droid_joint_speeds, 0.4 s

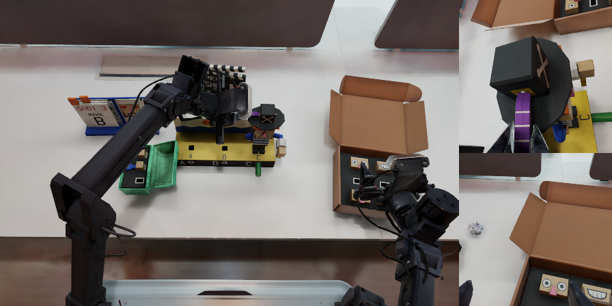R joints -27 47 33 -7 -30 -9, 307 -358 215, 93 8 -35, 8 -100 -3, 69. L joints -29 121 119 -42 37 57, 444 -51 227, 20 -80 -57, -94 1 -33, 10. Camera -2 -3 876, 46 -1 -89, 0 -100 1

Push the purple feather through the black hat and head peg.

[0.00, 0.00, 0.00, 0.00, 0.00, 0.00, 0.20, 0.01, -0.02, -0.04, 0.02, 0.01, 0.01, 0.95]
